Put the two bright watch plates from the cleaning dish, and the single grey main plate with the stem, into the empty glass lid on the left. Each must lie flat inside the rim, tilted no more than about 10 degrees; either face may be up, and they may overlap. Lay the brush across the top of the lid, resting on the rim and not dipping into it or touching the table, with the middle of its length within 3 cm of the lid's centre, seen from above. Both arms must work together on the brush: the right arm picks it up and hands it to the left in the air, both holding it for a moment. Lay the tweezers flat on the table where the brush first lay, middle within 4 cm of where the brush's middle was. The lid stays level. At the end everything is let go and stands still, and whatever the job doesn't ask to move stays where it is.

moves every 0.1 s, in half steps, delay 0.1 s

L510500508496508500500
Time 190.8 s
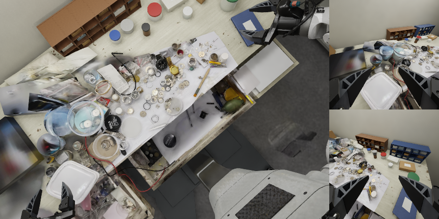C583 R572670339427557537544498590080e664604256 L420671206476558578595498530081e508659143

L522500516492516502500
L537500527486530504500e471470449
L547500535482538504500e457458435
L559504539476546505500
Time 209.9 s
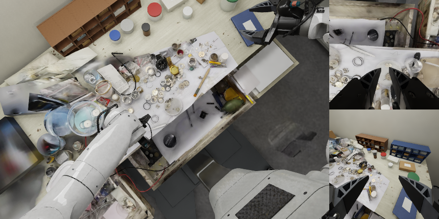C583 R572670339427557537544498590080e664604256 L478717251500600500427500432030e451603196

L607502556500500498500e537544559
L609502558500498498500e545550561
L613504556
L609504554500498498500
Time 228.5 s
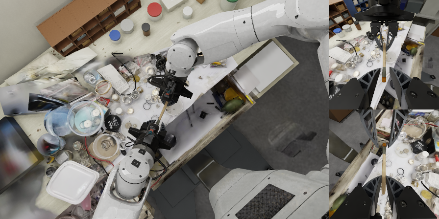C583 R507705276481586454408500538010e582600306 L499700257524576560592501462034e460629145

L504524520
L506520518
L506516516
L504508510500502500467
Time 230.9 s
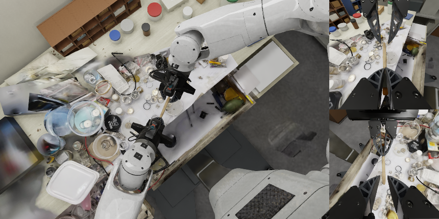C583 R509698279479587456410500543020e587596307 L500705260525576560592500461008e461632147

R527500469508560492500 L457510453498484500493
R535508451506564490500 L435518457498466500493
R535510449506564490500 L419520466500450500493
R531510453506554492500 L417528464498446500493
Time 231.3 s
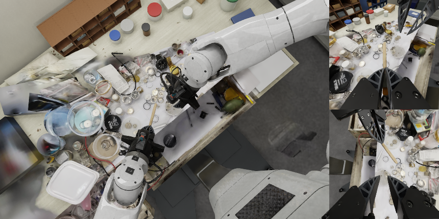C583 R514698274469592474438501579020e598597307 L488706252513576564598501479008e462627139

R527508459504546492500 L421528466498448500493e525508469
R517504470502532496500 L441530473498460498493e524518479
R512504478502520498500 L466536481498472496493
R506502490500510498500e490494502 L484544490498486498493
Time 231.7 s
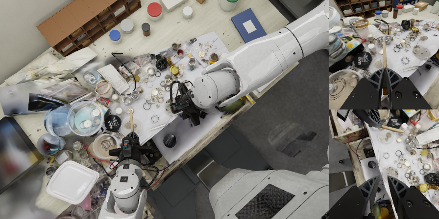C583 R519700268467594487463500593020e603605306 L474711247493576565599501510008e465627134

R502500494e486480504 L492550496
L502542498
L504532498
L504520502
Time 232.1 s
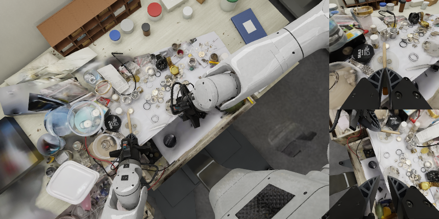C583 R519700267468594488467500594020e601603307 L471720246489577563599501516008e468631135

L502514500
Re488484502 L502506502500500500514
Re490484502 L502504500500500500513
L502502500500500500509
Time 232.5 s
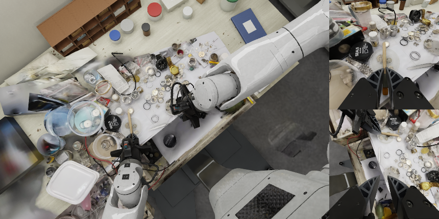C583 R519700267467594488467501595020e601602307 L472722246489577563599500517015e468633136

hold
hold
hold
hold
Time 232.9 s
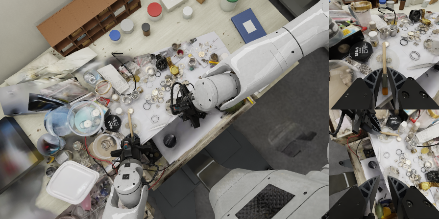C583 R519700267468594488467500594020e600602307 L472722246489577563599500516020e468633136

hold
hold
hold
L502488490
L504476480
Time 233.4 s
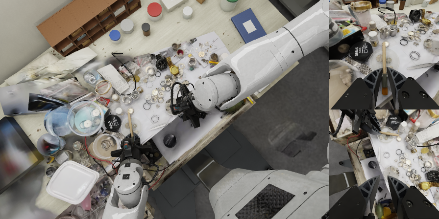C583 R519700267468594488467500595020e600602307 L472722246489577563599500516020e468632135

L497462470
L491456464
R488512490e470496501 L477448460
R476526483e450504501 L465442459
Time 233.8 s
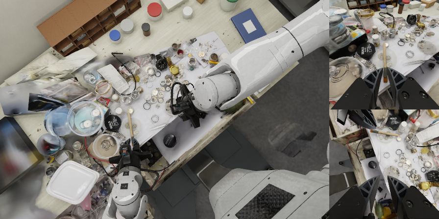C583 R519700267467594488468500595020e599602307 L471714240490577563599500517020e466624130

R461544471 L461446463
R449556461500498500500 L465452465
R445556455500496500500 L475466475
R447554459 L482476482
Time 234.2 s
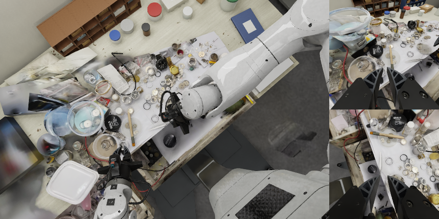C583 R510709261467594489467500594020e586607306 L465704233489577563599500517020e462609126

R461540469 L492486490
R473526477 L496494496
R486512488
R496504494
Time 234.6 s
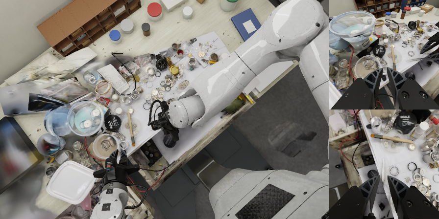C583 R503717255468594489466500594020e576613302 L463702231489577563599501517020e462605126

R500500500
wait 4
R486510496
R472518491
R474524489
